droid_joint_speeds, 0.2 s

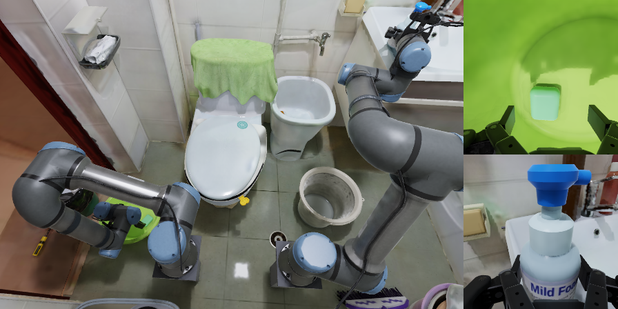R joints -104 -114 -80 2 85 3, 768 -591 894, 92 -33 -21, -35 -94 -5, 65. L joints -7 -159 -127 5 79 293, 228 549 64, 17 -19 -97, 51 85 -8, 87. Camera -179 28 1376, 56 2 -83, 6 -100 2

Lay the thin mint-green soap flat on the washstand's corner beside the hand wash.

[0.00, 0.00, 0.00, 0.00, 0.00, 0.00, 0.71, -0.02, -0.25, 0.12, 0.11, 0.00, 0.00, 0.28]
